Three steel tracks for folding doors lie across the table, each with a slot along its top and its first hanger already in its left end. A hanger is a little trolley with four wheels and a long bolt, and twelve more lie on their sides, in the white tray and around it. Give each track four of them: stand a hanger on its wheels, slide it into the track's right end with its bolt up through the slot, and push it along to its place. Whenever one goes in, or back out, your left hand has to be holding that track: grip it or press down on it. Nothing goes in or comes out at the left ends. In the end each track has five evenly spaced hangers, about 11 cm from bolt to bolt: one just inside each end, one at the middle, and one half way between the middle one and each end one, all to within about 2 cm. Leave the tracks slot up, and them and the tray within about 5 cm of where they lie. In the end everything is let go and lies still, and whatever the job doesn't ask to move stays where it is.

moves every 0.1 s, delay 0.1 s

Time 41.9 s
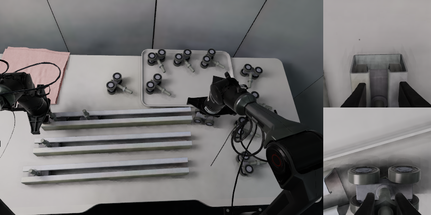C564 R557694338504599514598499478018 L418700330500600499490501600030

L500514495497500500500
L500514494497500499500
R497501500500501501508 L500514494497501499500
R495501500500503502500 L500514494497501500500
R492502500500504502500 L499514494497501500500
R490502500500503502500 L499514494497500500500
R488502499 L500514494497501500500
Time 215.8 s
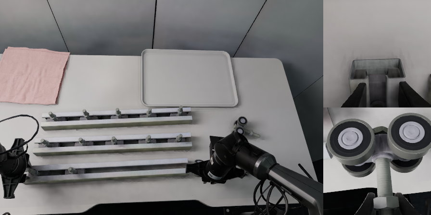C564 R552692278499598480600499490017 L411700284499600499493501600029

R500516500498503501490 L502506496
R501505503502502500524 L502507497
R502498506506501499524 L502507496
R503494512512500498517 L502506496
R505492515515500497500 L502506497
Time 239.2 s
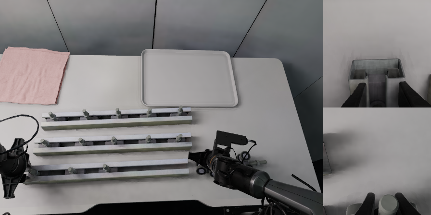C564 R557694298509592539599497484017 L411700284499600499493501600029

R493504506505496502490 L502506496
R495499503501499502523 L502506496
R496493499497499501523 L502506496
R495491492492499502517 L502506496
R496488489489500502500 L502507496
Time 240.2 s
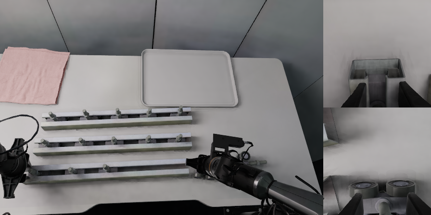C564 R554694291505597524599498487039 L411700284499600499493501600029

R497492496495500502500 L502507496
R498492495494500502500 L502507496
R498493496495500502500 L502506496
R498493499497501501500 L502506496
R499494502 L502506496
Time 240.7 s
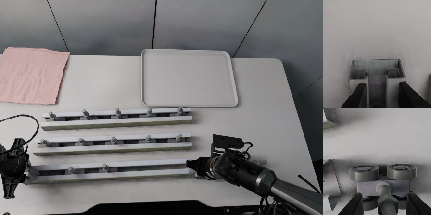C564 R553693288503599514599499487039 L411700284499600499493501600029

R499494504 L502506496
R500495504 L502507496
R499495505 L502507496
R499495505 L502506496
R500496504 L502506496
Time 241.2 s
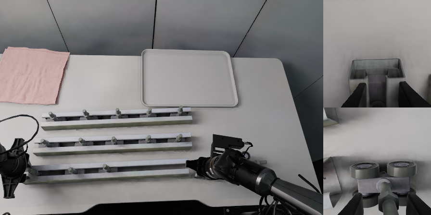C564 R553692288503599514599499486039 L411700284499600499493501600029

R500497502 L502506496
R501498501 L502506496
L502507496
L502507496
L502506496
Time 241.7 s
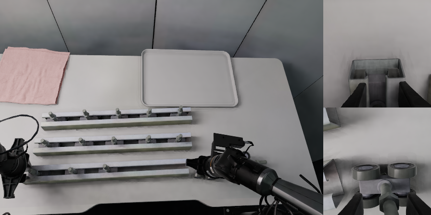C564 R553691288503599515599499486039 L411700284499600499493501600029

L502506496
R500507500500498500491 L502506496
R501513499500497500491 L502506496
R502519498500497500495 L502506496
R502521497500497500500 L502507496
R502517497 L502507496
R501511497499499500469 L502506496
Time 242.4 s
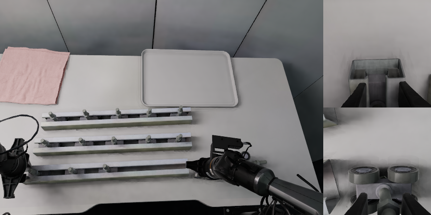C564 R554696288502599516600500490030 L411700284499600499493501600029

R501507498499500499469 L502506496
R501506498499500499483 L502506496
R501505498499500500483 L502506496
R501505498499500499483 L502507496
R500501499499502500490 L502507496
R499497500499504500490 L502506496
R497494503499509500490 L502506496
R494491506499515501490 L502506496
R493492506500512501490 L502506496
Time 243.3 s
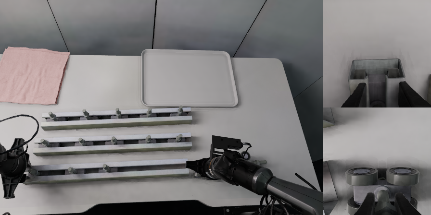C564 R554695289504599515599499484018 L411700284499600499493501600029

R494494503500507501490 L502506496
R496497501500503501490 L502507496
R496498500 L502507496
R496498501 L502506496
R496498501 L502506496
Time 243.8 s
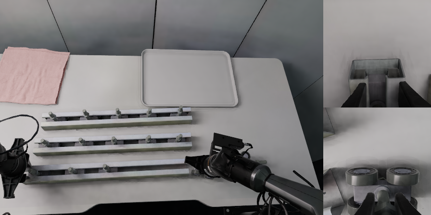C564 R553694290504599515598499478018 L411700284499600499493501600029

R497498501 L502506496
R498499500 L502506496
L502507496
L502507496
L502506496
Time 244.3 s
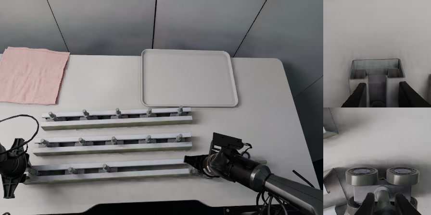C564 R552694290504599515597500477018 L411700284499600499493501600029

L502506496
R497501501501502500508 L502506496
R495502501501503500500 L502506496
R494503501501503500500 L502507496
R493502502 L502507496
R493501502 L502506496
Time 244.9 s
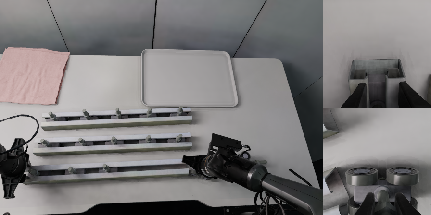C564 R551695289504599514596499473018 L411700284499600499493501600029

R492500503 L502506496
R493500503502491500500 L502506496
R493500502502483499500 L502506496
R494500503501479499500 L502507496
R495500503501479499500 L502507496
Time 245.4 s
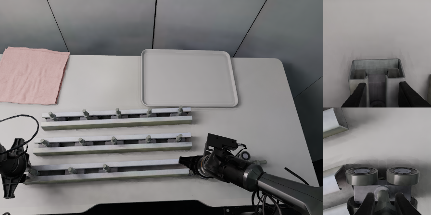C564 R548695290504599515599499483018 L411700284499600499493501600029

R493500503501482499500 L502506496
R492500503500486500500 L502506496
R492501502500490500500 L502506496
R491501502500492500500 L502506496
R491501503500493500500 L502507496
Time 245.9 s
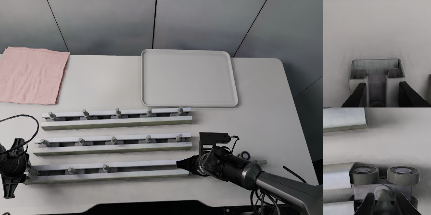C564 R546695291502599516600498500018 L411700284499600499493501600029

R490500503501493501500 L502507496
R492500502501494501500 L502506496
R492500503501495501500 L502506496
R490500504501496501500 L502506496
R489500504501496501500 L502506496
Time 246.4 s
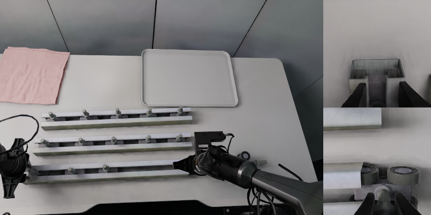C564 R544695291502599515600497506018 L411700284499600499493501600029

R489500503501497501500 L502506496
R489499503 L502507496
R490499502 L502507496
R490499502 L502506496
R490499502 L502506496
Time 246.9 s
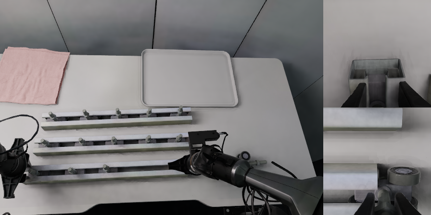C564 R540695291501599516600498510018 L411700284499600499493501600029

R491499502 L502506496
R491499501 L502506496
R491499501 L502506496
R491499501 L502507496
R491499501 L502507496
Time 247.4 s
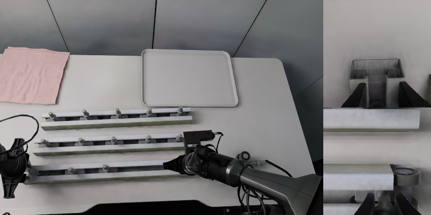C564 R536695291500599516600498509018 L411700284499600499493501600029

R491499501 L502506496
R493500501 L502506496
R496500502 L502506496
R498499502 L502506496
R499499502 L502506496
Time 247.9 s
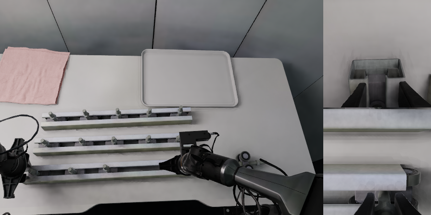C564 R533695291500599516600498509018 L411700284499600499493501600029

L502507496
L502507496
L502506496
L502506496
L502506496
R493499501500500500514 L502506496
R487499500 L502506496
R477500498500500500496 L502507496
R470502495499500499491 L502507496
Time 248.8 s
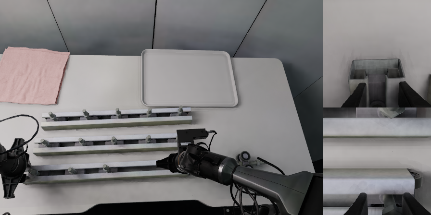C564 R529694292500598517600499509026 L411700284499600499493501600029

R463503494 L502506496
R461503492 L502506496
R463504491 L502506496
R465505491 L502506496
R471506491497501498500 L502506496
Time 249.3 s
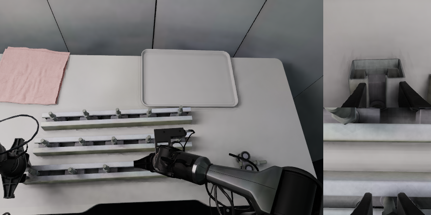C564 R512693292499598519599500510022 L411700284499600499493501600029

R475506491497501499500 L502507496
R482505492497501499500 L502507496
R485506492498502498500 L502506496
R489506492498502498500 L502506496
R492506492498501498500 L502506496
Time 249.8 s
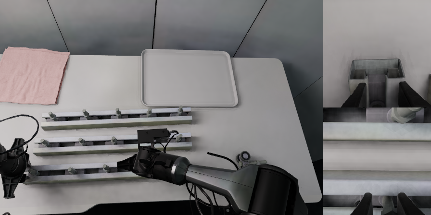C564 R502692291498598519600500509022 L411700284499600499493501600029

R497500491 L502506496
R500495490 L502506496
R502482487497501499500 L502506496
R504471485497501499500 L502506496
R514471488496505500508 L502507496
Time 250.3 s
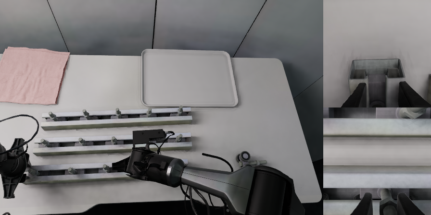C564 R500687289500598518600499509022 L411700284499600499493501600029

R524477493494508501508 L502507496
R536490498492513501500 L502506496
R546501501490516500500 L502506496
R551507500490518500500 L502506496
R551509498490518501500 L502506496
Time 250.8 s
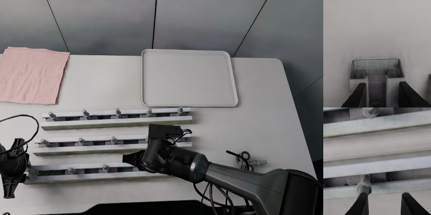C564 R512680290499599511600502492029 L411700284499600499493501600029

R548509496490519503500 L502506496
R546509494490520504500 L502507496
R545509494491520505500 L502507496
R545509495491519505500 L502506496
R545509499491518505500 L502506496
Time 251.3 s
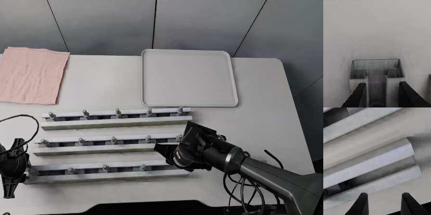C564 R531682290495600501593505464029 L411700284499600499493501600029

R544508502491517504500 L502506496
R543508501492516505500 L502506496
R543508499492516506500 L502506496
R544508496493517507500 L502506496
R543507494493518508500 L502506496
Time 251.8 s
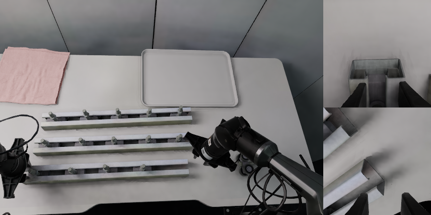C564 R549683294487599495580507441029 L411700284499600499493501600029

R542507491494520509500 L502507496
R541507490495521510500 L502507496
R539508493495521510500 L502506496
R538508497494520510500 L502506496
R538507499494519510500 L502506496
